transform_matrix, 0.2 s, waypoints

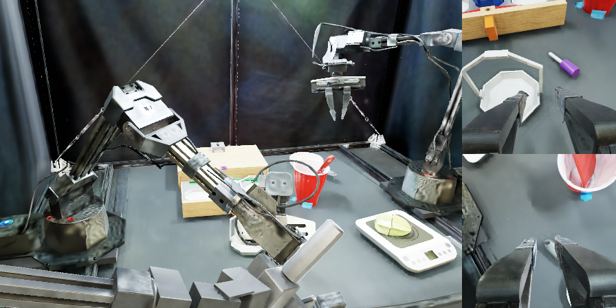R 153 -248 226, -51 13 -85, 45 88 -13, 15. L -135 55 79, 88 -21 -43, -24 -97 -1, 24. Camera -745 287 525, 90 -21 -39, -23 -97 1
right matrix: -0.732 0.448 -0.514 0.153 0.448 0.884 0.132 -0.248 0.513 -0.134 -0.848 0.226; gripper: 0.015
left matrix: 0.412 -0.238 0.879 -0.135 -0.109 -0.971 -0.212 0.055 0.905 -0.009 -0.426 0.079; gripper: 0.024

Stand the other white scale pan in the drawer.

right matrix: -0.733 0.447 -0.513 0.153 0.447 0.885 0.132 -0.247 0.513 -0.133 -0.848 0.226
left matrix: 0.416 -0.233 0.879 -0.118 -0.106 -0.973 -0.207 0.049 0.903 -0.007 -0.430 0.074; gripper: 0.023
